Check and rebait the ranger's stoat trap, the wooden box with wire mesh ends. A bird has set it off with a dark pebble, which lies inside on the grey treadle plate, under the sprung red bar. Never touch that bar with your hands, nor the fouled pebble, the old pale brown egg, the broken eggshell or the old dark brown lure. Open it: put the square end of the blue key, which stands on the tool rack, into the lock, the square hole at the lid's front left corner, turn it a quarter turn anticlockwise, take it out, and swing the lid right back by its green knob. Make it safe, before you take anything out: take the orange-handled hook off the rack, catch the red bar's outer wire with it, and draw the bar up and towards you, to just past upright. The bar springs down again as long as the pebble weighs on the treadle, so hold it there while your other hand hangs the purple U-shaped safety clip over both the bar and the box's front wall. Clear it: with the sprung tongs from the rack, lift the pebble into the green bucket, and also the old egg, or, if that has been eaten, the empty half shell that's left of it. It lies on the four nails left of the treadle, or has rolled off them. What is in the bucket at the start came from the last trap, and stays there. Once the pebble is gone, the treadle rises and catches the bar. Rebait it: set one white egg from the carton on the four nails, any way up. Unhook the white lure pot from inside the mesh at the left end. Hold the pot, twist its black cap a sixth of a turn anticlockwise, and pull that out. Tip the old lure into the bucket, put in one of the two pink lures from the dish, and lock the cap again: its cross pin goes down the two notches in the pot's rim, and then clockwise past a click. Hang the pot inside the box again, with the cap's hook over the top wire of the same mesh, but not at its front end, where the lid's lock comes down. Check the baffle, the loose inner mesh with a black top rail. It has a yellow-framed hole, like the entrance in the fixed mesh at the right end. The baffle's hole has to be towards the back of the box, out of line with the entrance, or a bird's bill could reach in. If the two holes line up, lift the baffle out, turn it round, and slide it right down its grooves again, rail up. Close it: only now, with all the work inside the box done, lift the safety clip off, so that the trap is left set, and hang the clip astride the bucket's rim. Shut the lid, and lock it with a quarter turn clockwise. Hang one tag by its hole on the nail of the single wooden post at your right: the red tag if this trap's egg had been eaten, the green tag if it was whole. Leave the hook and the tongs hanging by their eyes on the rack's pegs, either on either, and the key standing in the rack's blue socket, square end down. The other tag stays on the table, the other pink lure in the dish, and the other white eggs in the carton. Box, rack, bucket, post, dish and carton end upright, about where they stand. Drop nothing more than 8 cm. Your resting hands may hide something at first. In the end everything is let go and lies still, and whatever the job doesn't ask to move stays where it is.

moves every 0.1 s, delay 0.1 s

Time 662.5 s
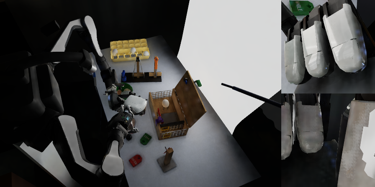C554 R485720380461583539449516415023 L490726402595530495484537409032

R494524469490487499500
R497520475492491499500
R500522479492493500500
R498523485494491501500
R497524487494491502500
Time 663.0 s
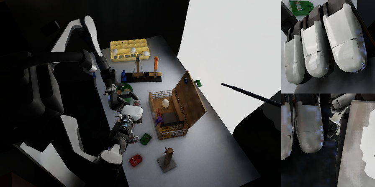C554 R481730369456588520468506405023 L490726402595530495484537409032

R498518491495494502500
R499515495497496501500
R500514498498497501500
R499513499498497501500
R498511500499497501500
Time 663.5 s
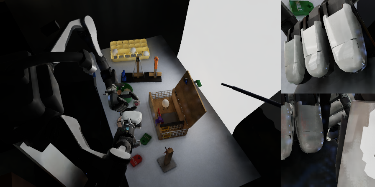C554 R481737366454588512475500403023 L490726402595530495484537409032

R498510500
R499510499499498501500
R499509499499498501500
R499508499499498501500
R499506499
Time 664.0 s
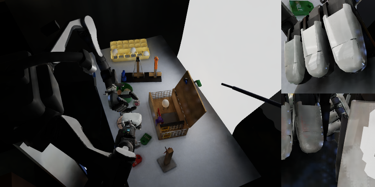C554 R481741366452587509479499402023 L490726402595530495484537409032

R500503500
hold
hold
hold
R500503500
R500506500
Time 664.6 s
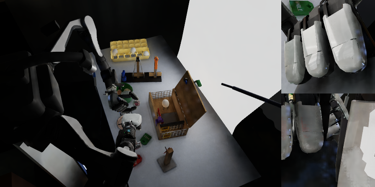C554 R481742366452587508480498402023 L490726402595530495484537409032

R499506500
R499507500
R499508500
R499507500
R498507500
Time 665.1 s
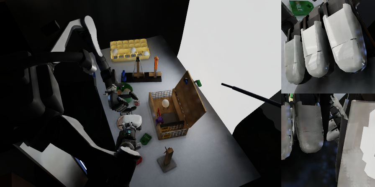C554 R481745366452587508480498402023 L490726402595530495484537409032

R499507500
R499506500
R499507500
R499508500
R499507500
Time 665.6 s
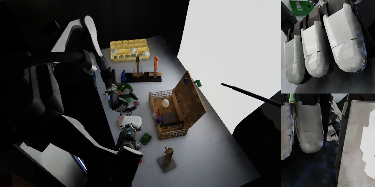C554 R481748366452587508480498402023 L490726402595530495484537409032

R499504500
hold
hold
hold
R500500500500500500474
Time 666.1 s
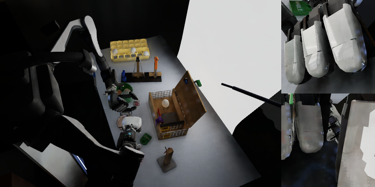C554 R480749366452587508480498402023 L490726402595530495484537409032

R500500500499500500474
R500500500499500500484
R500500500500499500491
R500500500500499500491
R500500500500500500491
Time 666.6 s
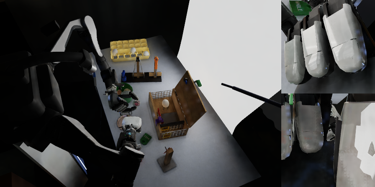C554 R480749366452587508480498402012 L490726402595530495484537408032

hold
hold
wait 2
R499485501
R499470502
R497459514504497501491
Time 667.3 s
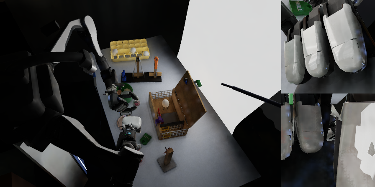C554 R479747366450587507480496402012 L490726402595530495484537408032

R497457524507495501491
R504459532511493501491
R509460535514491503491
R520461533515490504491
R530461531515491503491
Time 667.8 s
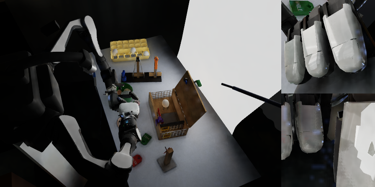C554 R476729377442581510494508401012 L490726402595530495484537408032

R536460529516491503491
R536460528517490504491
R536463528517489505491
R534467528516488505491
R521484522510492503491
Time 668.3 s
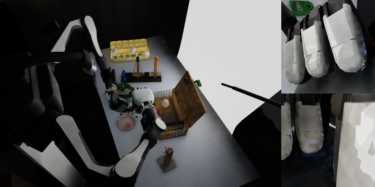C554 R492711389431570518510534407012 L490726402595530495484537408032

R509498515505496501491
R499506509
R497507506
R498507505
R499507504501499501491
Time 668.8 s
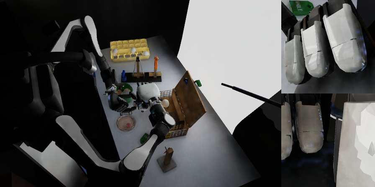C554 R494711394430569519513538409012 L490726402595530495484537408032

R499506503
R499504501
hold
hold
hold
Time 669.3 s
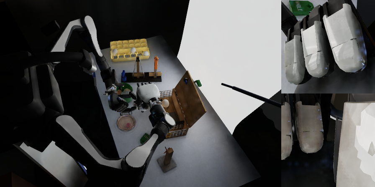C554 R494713395430569519514539409012 L490726402595530495484537408032

R499502501
R499505503
R498506503
R498507503
R498507503
R499507502
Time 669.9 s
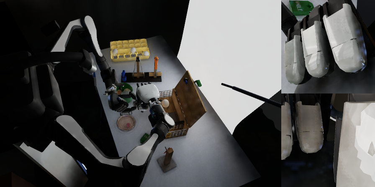C554 R494715396430569519514540409012 L490726402595530495484537408032

R498507502
R498507503
R499507502
R499507502
R498508503
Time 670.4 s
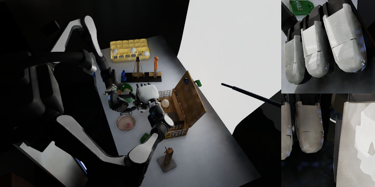C554 R493717397429568520514540409012 L490727402595530495484537409032

R498508503
R498506501 L499498498
R500500500500500500491 L499497498
R500500500 L499497498
L499497498
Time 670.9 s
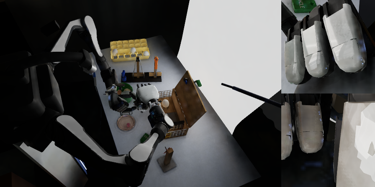C554 R494718397429568520513541410012 L491727403595531496484538409032

L499497498
L499497498
R500501499499502500491 L499498498
R500502499498504501491 L499498498
R500502498498505502491 L499498498
R500502498498506502491 L499498498
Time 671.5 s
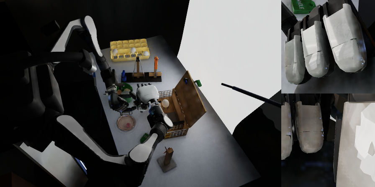C554 R493719398429567522509540409012 L490727403595531496484536408032

R500501498498507502491
R500502497497508502491
R500502497496512505491
R500501497496517507491
R500501496495519508491
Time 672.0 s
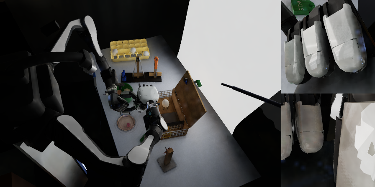C554 R493719398429563531493537408012 L491727403595531496484537408032

R499501494495518508491 L499500498
R498501495496517508491
R497501495496517508491
R497501495495518508491
R497500495495518508491
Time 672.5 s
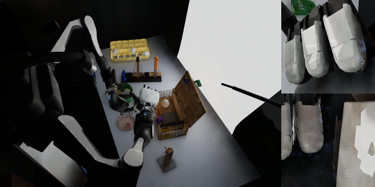C554 R493719398435555552455527415012 L491727403595531496484537408032

R497499496496517508491
R498499496497517508491
R498498498497517507491
R498497499497517507491
R498497500497517507491 L501499502
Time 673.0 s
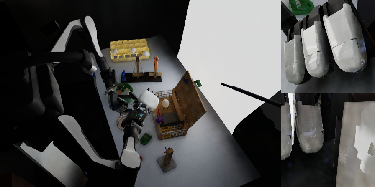C554 R493719397446551567428513432012 L490727402595531495483537409032

R499497500498518507491 L501499502
R499497501498518507491 L501499502
R499497501498518507491 L501499502
R500497501499511504491 L502499503
R500500500500500500491 L502499503
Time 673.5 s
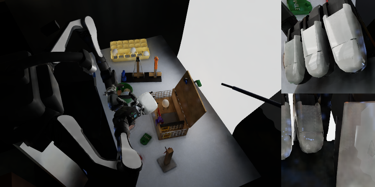C554 R492719397459550577412502452012 L490727401595530494483537409032

R500500500500500500491 L502500503
L502501502
L502501501
L502501502
L502501502
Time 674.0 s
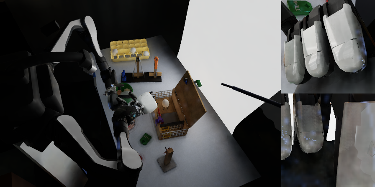C554 R492718397460549577412502453012 L490726401595530494483537409032

R501500499 L502501502
R501499499 L502501502
R501498500 L502501502
R501498501 L502501502
R501497501 L502501502
R501497501 L502502502
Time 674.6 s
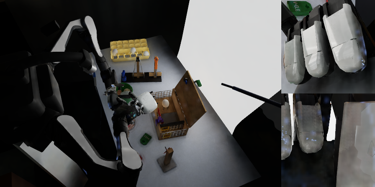C554 R492718397460550577412501453012 L490726401595530494483536408032

R501497501 L501502502
R501498501 L501502501
L501502501
L501502501
L501502501
L501502501
hold
L500501501500500500531
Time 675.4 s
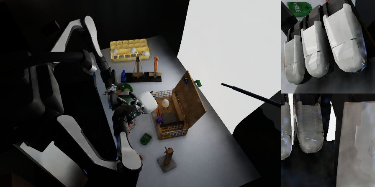C554 R493718397460550577412501453012 L490726401595530494483536408032

L500501500500500500531
L500501500500500500523
L499501500501501500514
L499501500501501500509
L499502499500501500507
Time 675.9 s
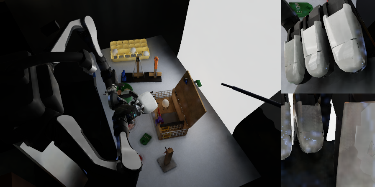C554 R493718397460550577411501454012 L490726402595529494484536408051

L499502500500500501506
L499502500500500501505
L498502499500500501505
R510495504497502499491 L488499501
R520490508494503498491 L477496502
R528487519494505497491 L472495501
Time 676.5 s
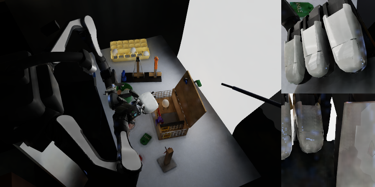C554 R496718396463556574410498456012 L488725402596529495484536408053

R531489527495505497491 L475495501
R530493533494505497491 L477495501
R520494526497502497491 L483497501
R519495527496503498491 L481496501
R522499526493504498491 L476494501
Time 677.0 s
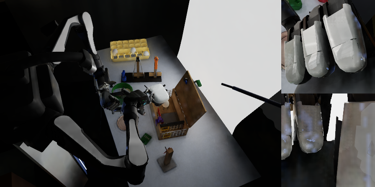C554 R509716405471566569407497464012 L479723403595530495484536408054

R529498530492505497491 L471493501
R519496525495503498491 L479496500
R518497525495503498491 L490499500
R523499526493504498491 L496500500
R529500530492506497491 L497500499
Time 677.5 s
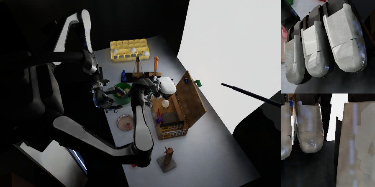C554 R520716413478575563404496471012 L472721403595530495484536408054

R519498524495504498491 L497500499
R516503525495503498491 L497500499
R519510525492503499491 L497500499
R518510523493504499491 L497501499
R508515517497502499491 L497501499
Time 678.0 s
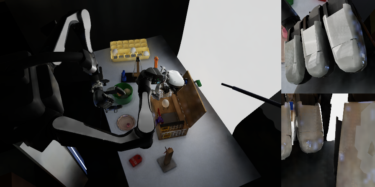C554 R532718421486583554402497479012 L472721403595530495484536408054

R499520511 L497501499
R495524506 L498501499
R495520502498499501491 L498501499
R497516501 L498501499
R498513502498500500491 L497500499
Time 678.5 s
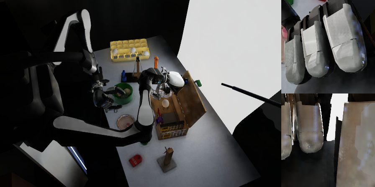C554 R533725425487584553402497481012 L472721403595530495484536408054

R497512502 L497500499
R497511502 L498501499
R498510501 L498501499
R498509501498499500491 L498501499
R498509501 L498500499
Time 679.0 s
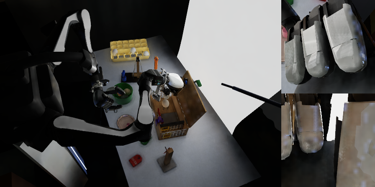C554 R533729425488585551402497481012 L472721403595530495484536408054

R498508502
R498506502
R498504501
R498502501
R498501500
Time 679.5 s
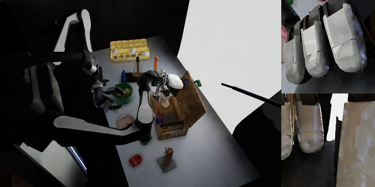C554 R533732425487586550402497480012 L471721403595530495484536408054

R499501501
hold
hold
R498501501
R498501501
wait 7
R500503501499500500491
R499505503498500500491
R499505503
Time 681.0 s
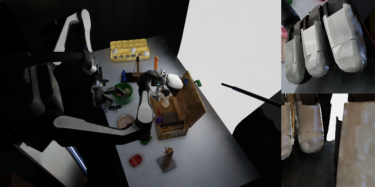C554 R533732426487586549402497480012 L471721403595530495483536408054

R498506504498500499491
R499507503
R498506503
R498506501
R500507501
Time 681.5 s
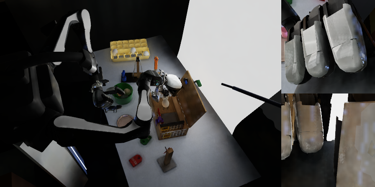C554 R532735427488587548402497480012 L471721403595530495483536408054

R500506500
R500506500
R500507500
R500506500
R500507498503500501491
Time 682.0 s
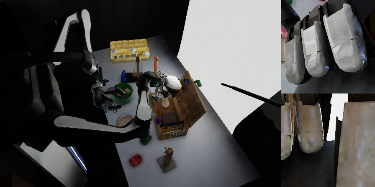C554 R532738427488587548402497480012 L471721403595530495483536408054

R501507497507500502491
R502506494506500502491
R501504495503499501491
R501501496
R501500498
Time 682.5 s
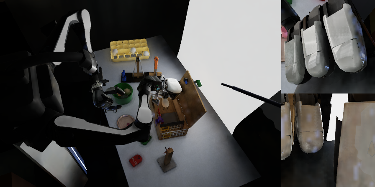C554 R532740427486583554402497480012 L471721403595530495483536408054

R501500498
hold
hold
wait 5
R501500500500501500519
R501500500500501500519
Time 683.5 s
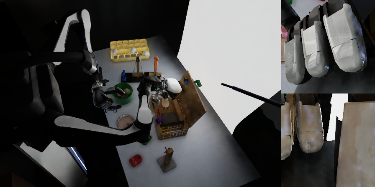C554 R532740427486583554402497479012 L471721403595530495483536408054

R500500500500500500514
R499500501500500500510
R499500501500500500507
R499500501500500500506
R499500501500500500505
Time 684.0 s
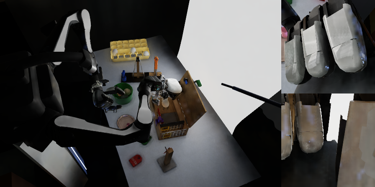C554 R533739427487583554402498480020 L471721403595530495483536408054

R499501501500500500505
R498486501500500501505 L503498500504505494500
R497471502500499501505 L507496499509510489500
R497461500506494499505 L511495500511511487500
R498459496511489497505 L512495502512510487500
R496469481511486499506 L511495501511509487500
R496478469510485500505 L511495501512509486500
